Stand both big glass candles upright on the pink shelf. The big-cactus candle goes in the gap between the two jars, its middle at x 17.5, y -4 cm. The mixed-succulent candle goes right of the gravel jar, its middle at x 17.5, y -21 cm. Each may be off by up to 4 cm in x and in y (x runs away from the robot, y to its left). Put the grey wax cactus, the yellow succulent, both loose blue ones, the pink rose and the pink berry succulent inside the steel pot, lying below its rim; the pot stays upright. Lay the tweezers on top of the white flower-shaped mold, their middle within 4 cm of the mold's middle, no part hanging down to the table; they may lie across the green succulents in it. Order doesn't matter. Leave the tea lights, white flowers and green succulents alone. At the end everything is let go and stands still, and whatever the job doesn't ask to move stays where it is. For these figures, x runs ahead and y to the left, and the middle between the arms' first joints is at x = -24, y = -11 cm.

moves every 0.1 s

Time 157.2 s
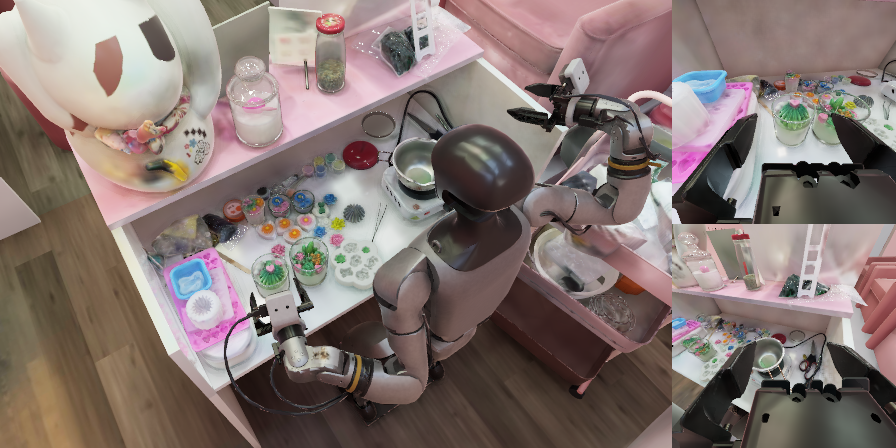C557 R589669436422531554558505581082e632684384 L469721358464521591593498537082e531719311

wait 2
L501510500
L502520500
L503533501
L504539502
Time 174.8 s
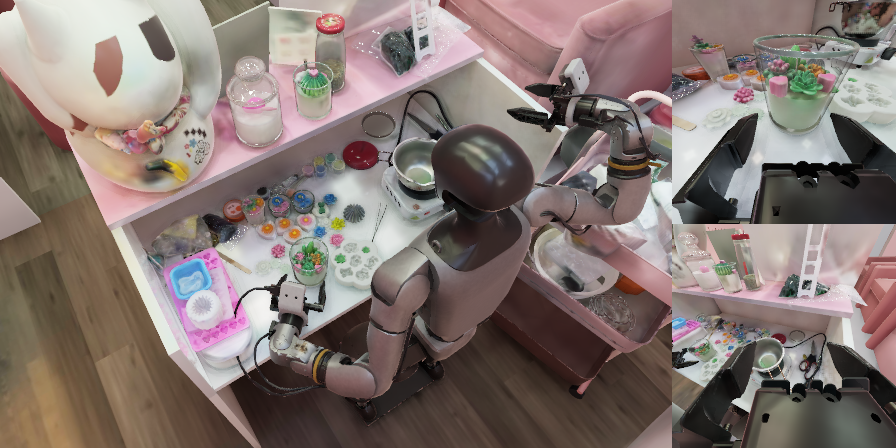C557 R589669436422531554558505581082e632684384 L484745375518524595598498482080e515718313

L508504518
L506503512
L506503511
L505502511
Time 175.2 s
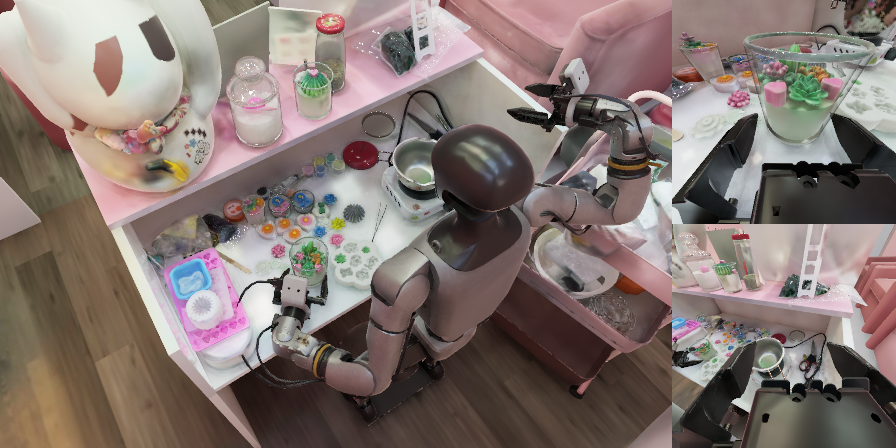C557 R589669436422531554558505581082e632684384 L485745378519524595598498481080e515719314

L505502512
L505502511
L505502511
L505502511
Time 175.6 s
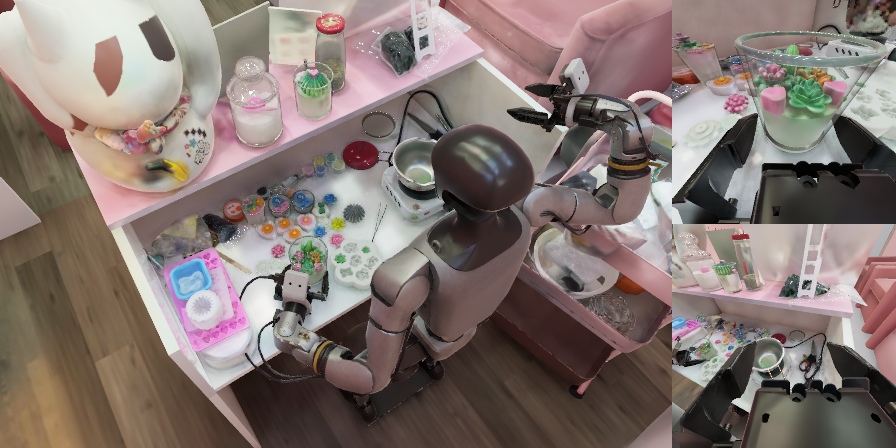C557 R589669436422531554558505581082e632684384 L485745381519524595598498481080e514720315

L505501509
L505501507
L504501505
L504501504
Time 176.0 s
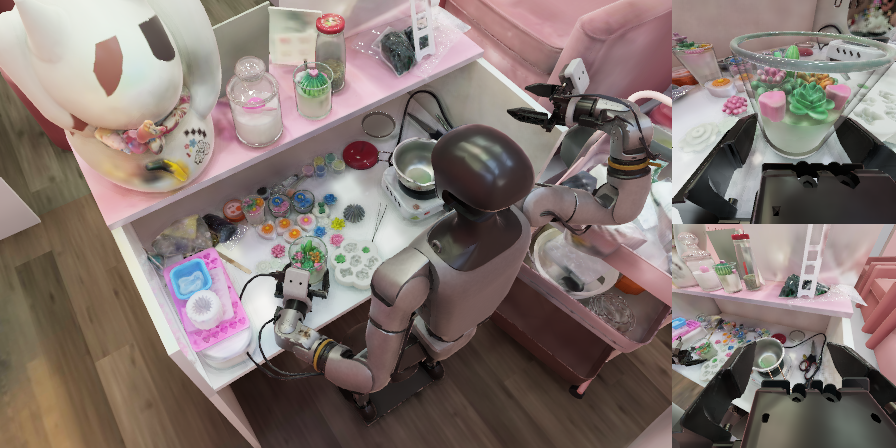C557 R589669436422531554558505581082e632684384 L486745382518524595598498482080e514720316

L504501504
L504501504
L504501504
L504501504
L504501504
L503501503
L502501501
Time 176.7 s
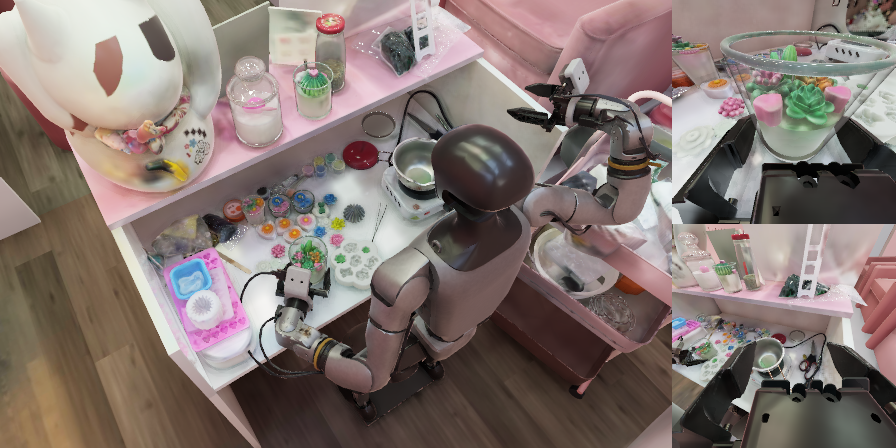C557 R589669436422531554558505581082e632684384 L486746383519524595598498480080e514720316

hold
hold
L501500500500501500460
L501500500500501500460
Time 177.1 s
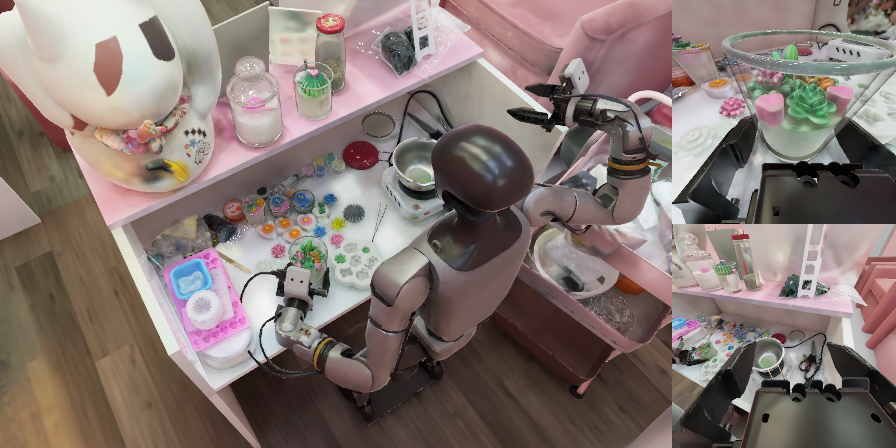C557 R589669436422531554558505581082e632684384 L486746383519525595598498481078e514720316

L501500500500501500460
L501500500500501500460
L501500500500501500460
L500493500
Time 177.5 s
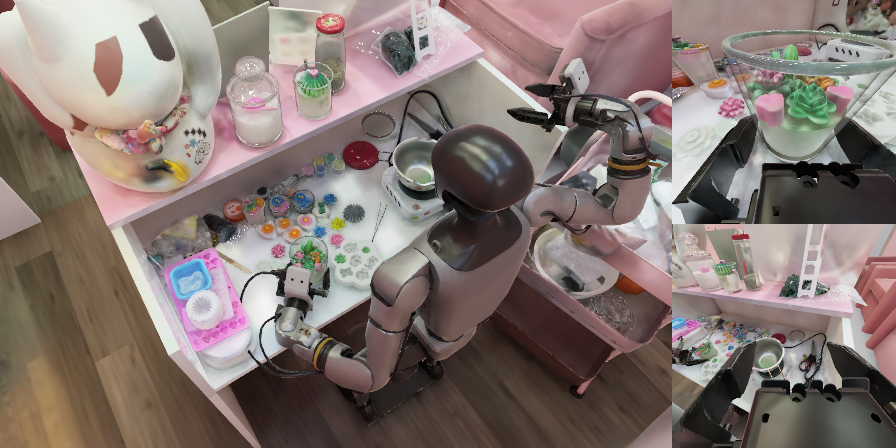C557 R589669436422531554558505581082e632684384 L486746383520525595598498480078e514720316

L500486500
L503470514502503500490
L505454529505505500490
L509444542508507500490
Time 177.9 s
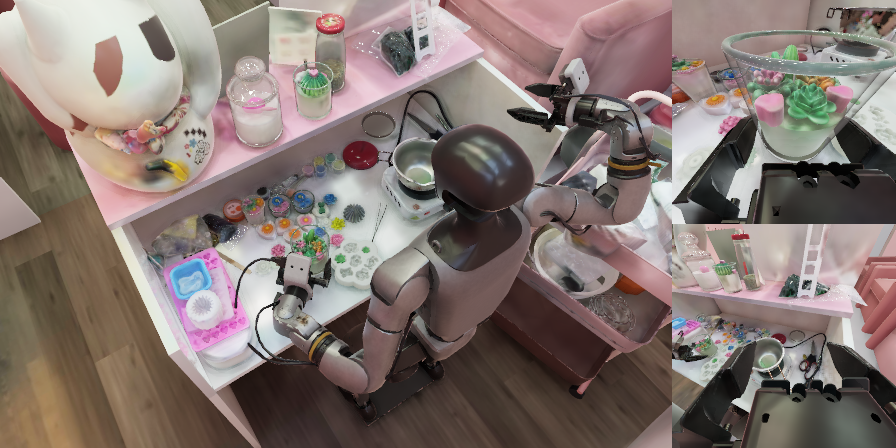C557 R589669436422531554558505581082e632684384 L488738388524526594597497475078e511718316

L516445546508509499490
L521448544507510498490
L523448542507510499490
L526448538506510499490
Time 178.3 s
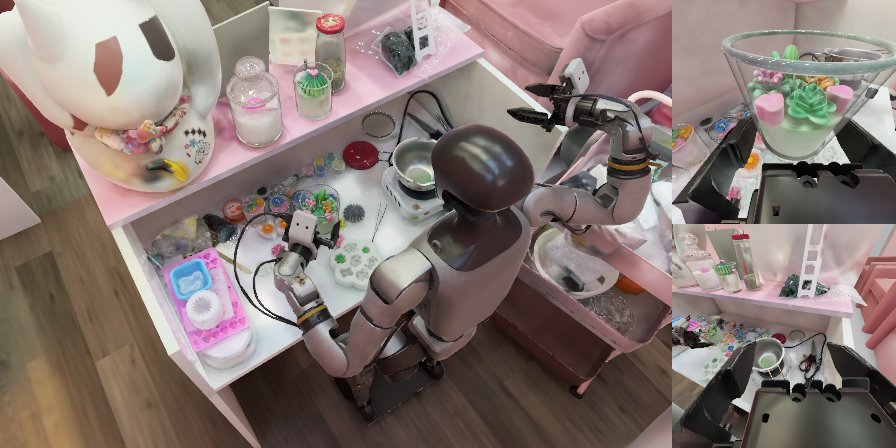C557 R589669436422531554558505581082e632684384 L494721404535520591593499464078e502718324

L528447537506510499490
L531447533505509500490
L533447530505509501490
L535449525504509501490
